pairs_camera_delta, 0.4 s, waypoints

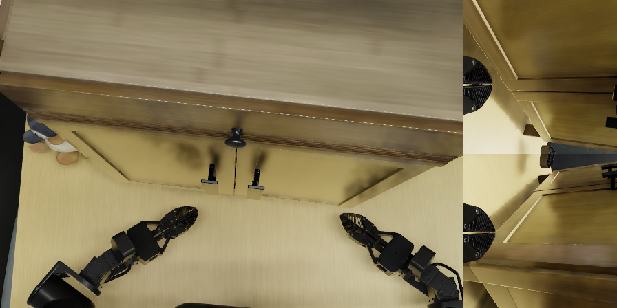R 260 149 1096, -73 -56 39, 66 -73 18, 0. L -90 137 1101, 81 -47 36, 56 80 -21, 0. Camera 1199, 0 -23 -97

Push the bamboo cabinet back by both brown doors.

R: position x=-6 y=-8 z=+0 rotation rx=+0.2 ry=-0.1 rz=-0.2 | L: position x=+50 y=-16 z=-1 rotation rx=+1.6 ry=+2.5 rz=+9.1
